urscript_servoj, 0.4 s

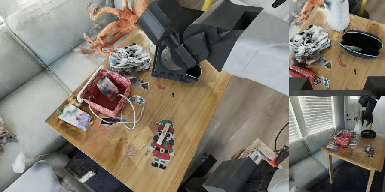R joints 8 103 96 -57 24 51, 412 20 166, 46 -34 -82, -72 -68 -12, 32. Camera 255 230 545, 34 -30 -89, -65 -76 1
servoj([0.1364, 1.7916, 1.6759, -0.9973, 0.4134, 0.8909])
rq_move(144)

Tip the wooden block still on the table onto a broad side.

servoj([0.2473, 1.7697, 1.5484, -1.1349, 0.4326, 1.2116])
rq_move(140)
